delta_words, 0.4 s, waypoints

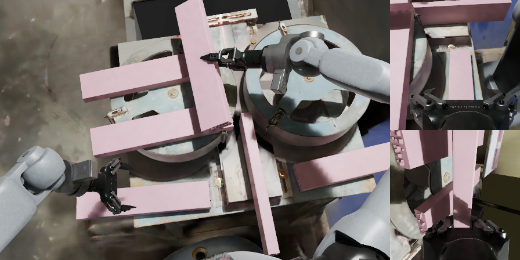R 34 1020 547, -85 47 23, -50 -86 -7, 31. L -162 1095 197, 59 81 3, 8 -3 -100, 101. Camera 1255, 0 95 32, 100 0 0

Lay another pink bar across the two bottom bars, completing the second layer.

R left 22 down 9 near 28 tipnear 3 tipleft 14 close 31 L right 2 down 58 near 6 tipaway 0 open 1
